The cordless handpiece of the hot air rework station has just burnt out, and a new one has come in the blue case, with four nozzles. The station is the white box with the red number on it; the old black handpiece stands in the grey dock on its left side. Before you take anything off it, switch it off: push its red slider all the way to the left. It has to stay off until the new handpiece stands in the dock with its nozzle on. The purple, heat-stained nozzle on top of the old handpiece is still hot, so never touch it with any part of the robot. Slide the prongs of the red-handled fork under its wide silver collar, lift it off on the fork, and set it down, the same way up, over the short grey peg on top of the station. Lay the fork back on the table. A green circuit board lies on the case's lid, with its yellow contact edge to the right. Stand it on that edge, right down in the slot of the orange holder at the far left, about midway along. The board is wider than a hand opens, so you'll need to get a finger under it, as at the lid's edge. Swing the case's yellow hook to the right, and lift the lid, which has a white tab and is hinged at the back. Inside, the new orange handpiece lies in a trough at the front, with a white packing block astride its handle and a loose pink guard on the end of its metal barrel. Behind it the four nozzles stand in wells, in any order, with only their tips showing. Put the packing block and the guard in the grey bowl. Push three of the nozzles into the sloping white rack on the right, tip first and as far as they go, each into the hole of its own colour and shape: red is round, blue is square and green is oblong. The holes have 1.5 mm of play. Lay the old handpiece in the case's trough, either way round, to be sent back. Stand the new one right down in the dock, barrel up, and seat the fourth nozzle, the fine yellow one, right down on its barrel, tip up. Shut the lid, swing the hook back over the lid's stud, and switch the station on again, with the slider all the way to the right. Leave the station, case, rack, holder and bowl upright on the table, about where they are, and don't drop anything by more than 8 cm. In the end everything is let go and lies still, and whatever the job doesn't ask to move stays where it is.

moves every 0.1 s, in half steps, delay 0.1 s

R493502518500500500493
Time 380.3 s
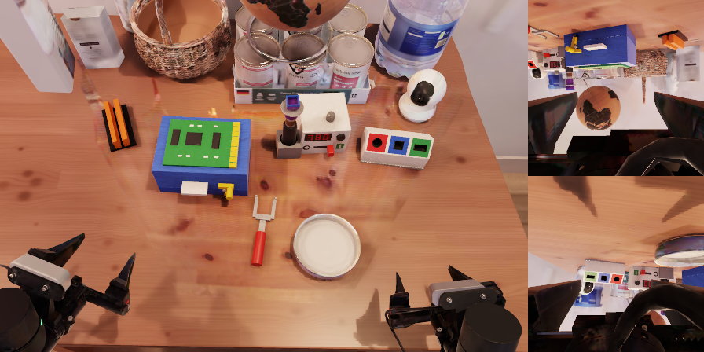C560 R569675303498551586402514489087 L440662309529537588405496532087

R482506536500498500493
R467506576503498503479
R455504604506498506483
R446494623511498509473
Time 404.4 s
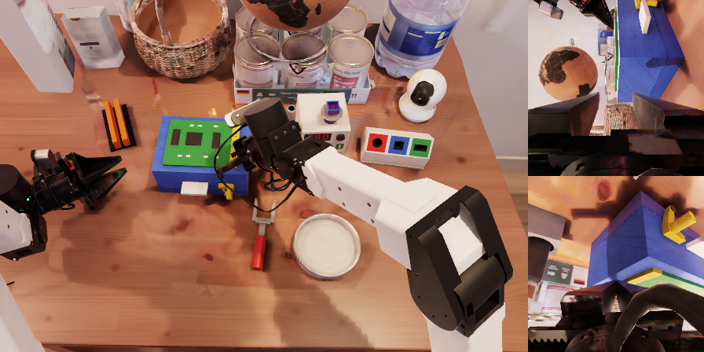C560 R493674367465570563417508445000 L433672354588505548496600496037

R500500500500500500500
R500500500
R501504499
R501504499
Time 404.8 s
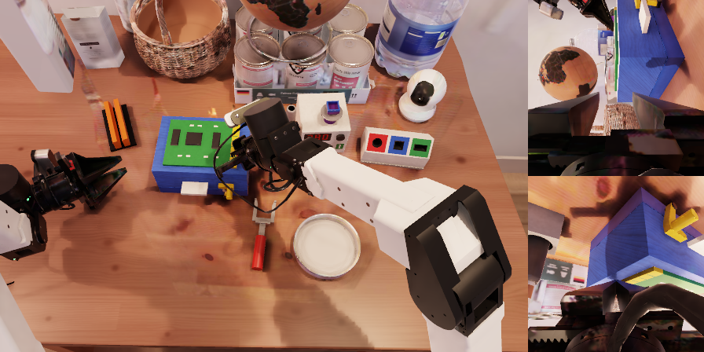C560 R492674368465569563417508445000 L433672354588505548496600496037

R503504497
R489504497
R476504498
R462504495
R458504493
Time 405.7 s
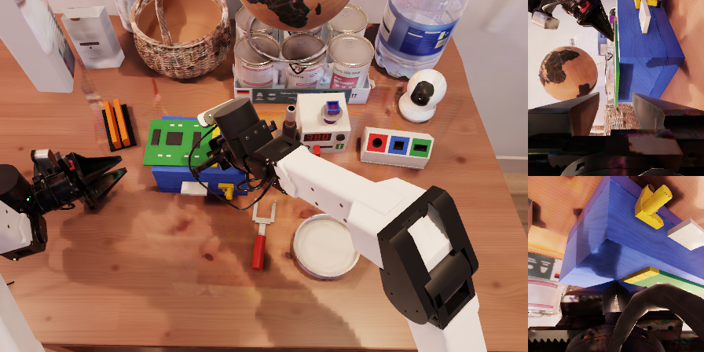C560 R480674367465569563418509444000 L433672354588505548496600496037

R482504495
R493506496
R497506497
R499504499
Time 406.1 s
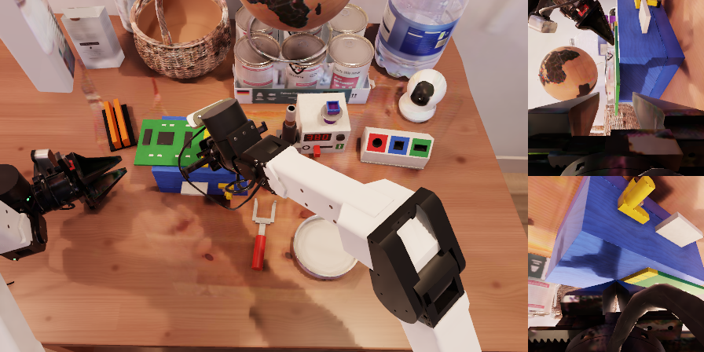C560 R478674367465569563418509444000 L433672354588505548496600496037

R500504497
R499504496
R500504497
R500504497
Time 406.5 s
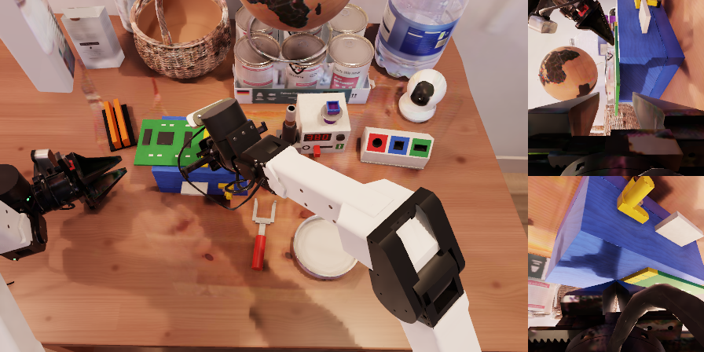C560 R478674367465569563417509445000 L433672354588505548496600496037

R499504499
R499504499
R500504497
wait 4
R509488489 L513500507
R519474476501500501500 L527502516
R526470458497520511500 L542504524
R527462453497540523500 L547504527500496500500
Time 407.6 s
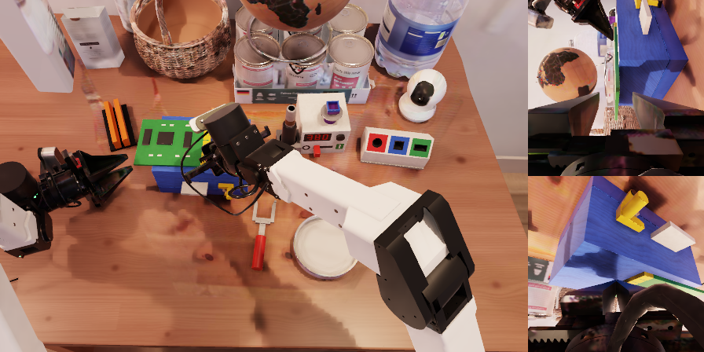C560 R480674363466571562417508445000 L437673356588505547496600496037

R524462450495562535521 L539502524
R522468448493576542521 L531502521
R525480445493582545518 L514500512499496499463
R525486443493584545505 L504500504499498499463
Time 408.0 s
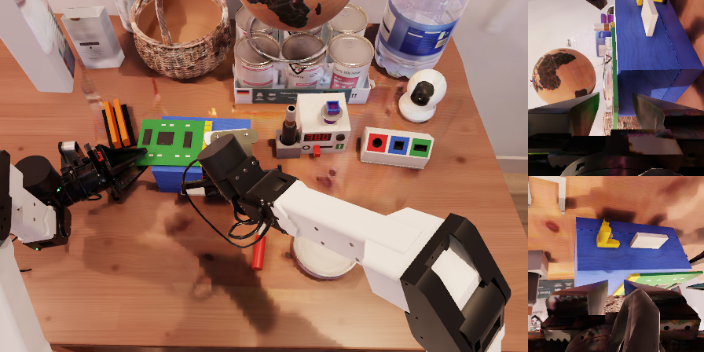C560 R484672347479570569402485485022 L445673360587506549495600497022

R524510452496568537500 L497500503499498499478
R524536458498552527500 L497502503
R517542478501530516500 L499504501
R509532492505514509500 L499504501
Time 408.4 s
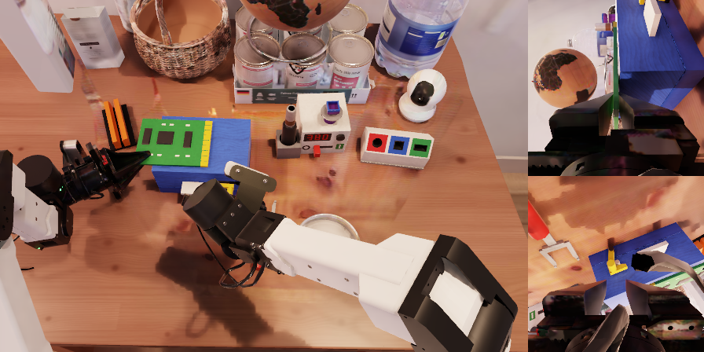C560 R486678336490571570406471516024 L445673360587505549496600498005

R504510504507508504500 L499504501
R503492509506504503500 L499504501
R503484511506504503500 L499504501
R503484511506504503500 L499504501
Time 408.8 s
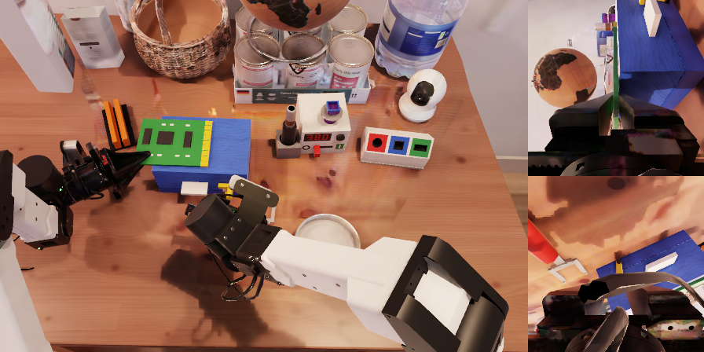C560 R487683334491570570407469519024 L445673360587505549496600497005

R504484510507504502500 L499504501
R504484510506504500500
R503488509
R503490506
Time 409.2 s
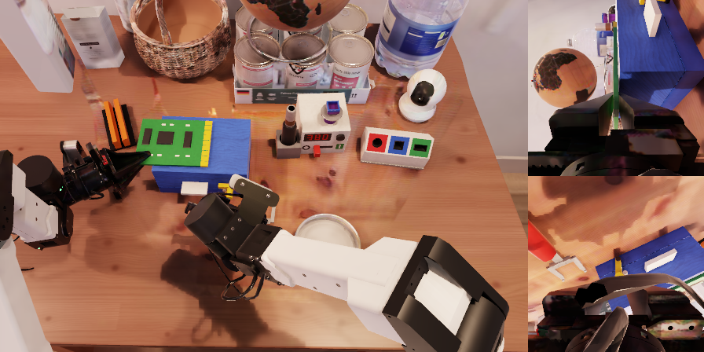C560 R487682335491569572407468520024 L445673360587505549496600497005

R503494503
hold
hold
hold
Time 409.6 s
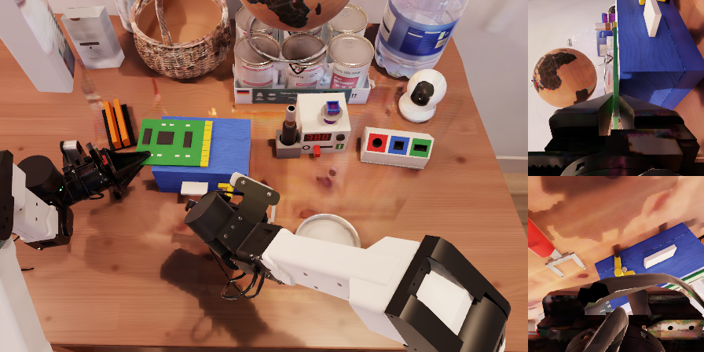C560 R487681336492569572407468520024 L445673360587505549496600497005

R495512515 L487480501
R492524530 L476460501
R492534538 L462432509498498521496
R491534537501496501500 L456408512502498542496
R499524523 L460410516500498569497
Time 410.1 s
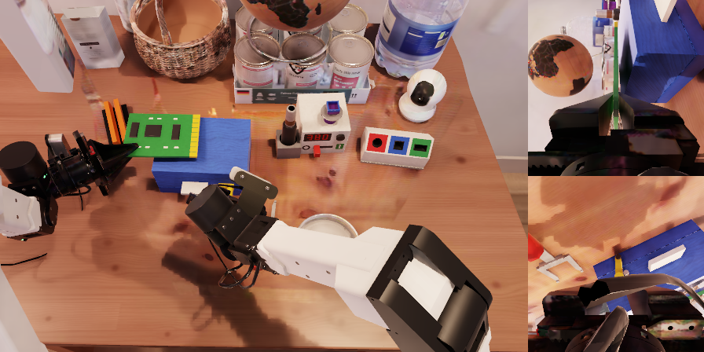C560 R487686342493568573408468521024 L437662364582518555485598490005

R508518509 L463436516492496585497
R521518499 L467452518488496592497
R530522496 L468450525489496593497
R528524498 L469454537492494593497
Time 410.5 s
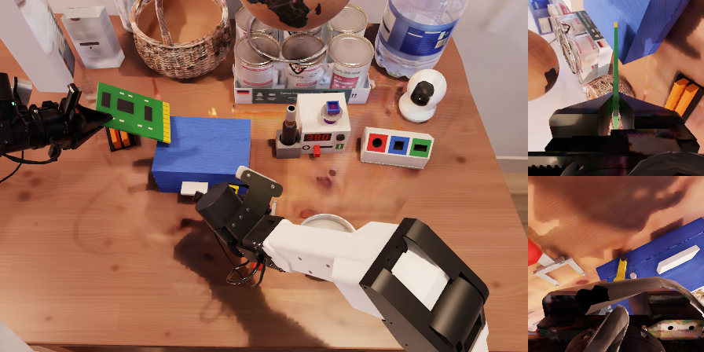C560 R490689343492568573408467520024 L430654370553565554435572477005

R520524498 L469462549492492593497
R510516499 L475478557492490590497
R504508499 L477484566494490589497
R503506497 L485498556496492568497
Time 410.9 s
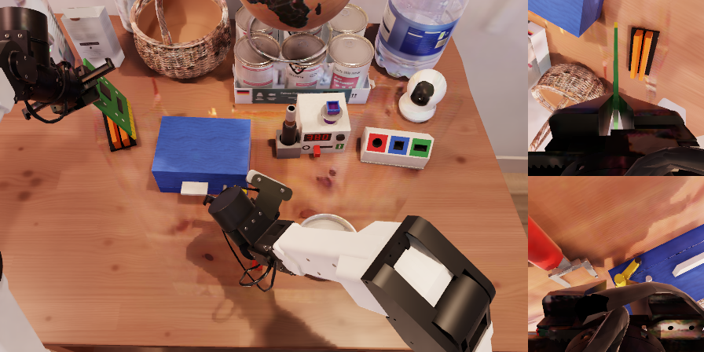C560 R492691343491567573408466520024 L425654380499588548408518466005

R503506497 L488510542500494547497
R504508499 L497516525507498521497
R504508496 L502512523511502506497
R503506497 L512496524513504496497
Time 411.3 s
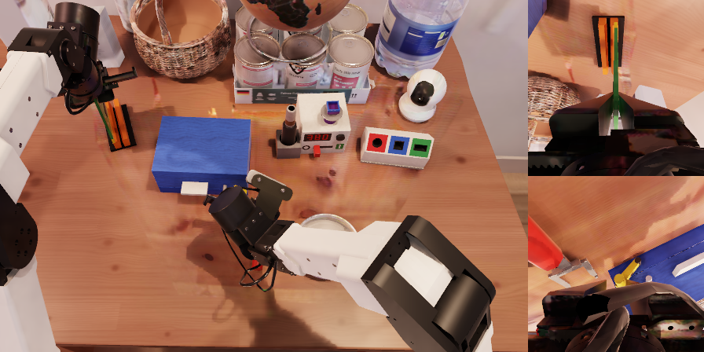C560 R492691343491567573408466519024 L421662383477588542407494463005

R503506497 L514482523513504493496
R503506497 L515482519511504495497
R503504497 L515482519511504495496
R503504497 L515482519511504495496
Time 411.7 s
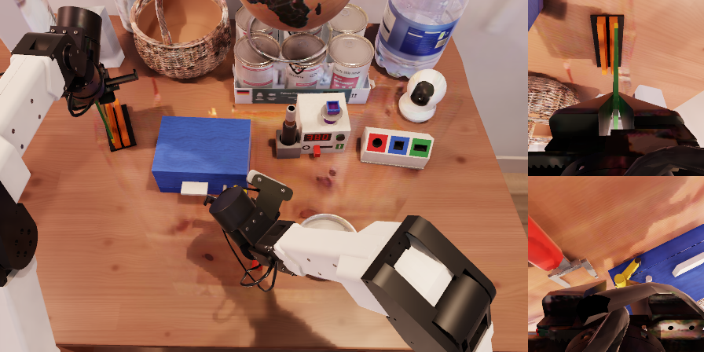C560 R492691343490567573408466519024 L421662383477587543407494463005

R501504499 L515480519512504492497
L512482516510504493496
L508486512507502496496
L504488507
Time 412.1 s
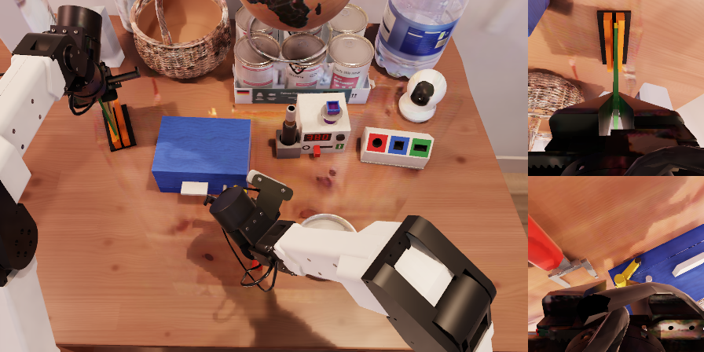C560 R492691343490567573408466519024 L423661385480587546407497464005

L503492503
L501496501
hold
hold
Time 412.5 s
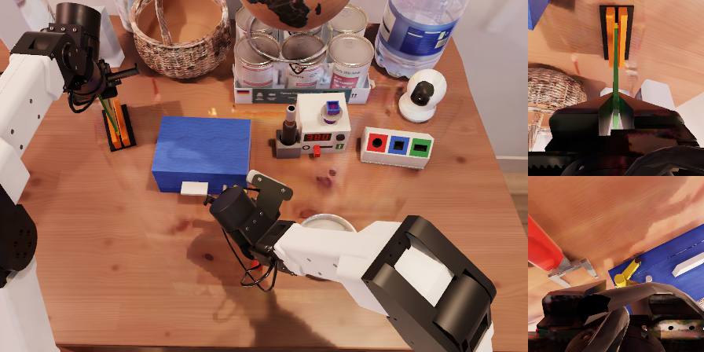C560 R492691343490567573408466519024 L423660386480586547407498464005

hold
L500506500
L500512500
L500516500
L500516500
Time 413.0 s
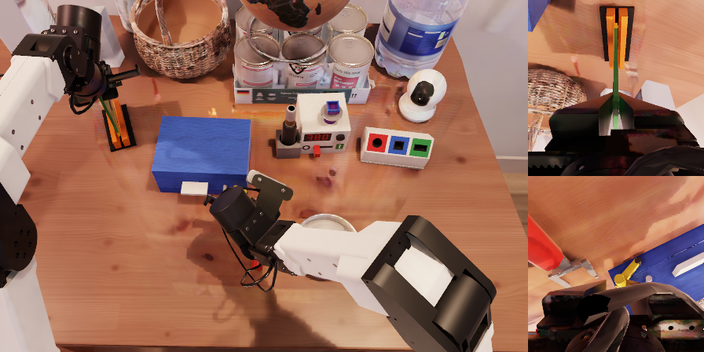C560 R492691343490567573408466519024 L423661386480586547407498464005

L500512500
L500512500
L500514500
L500514500
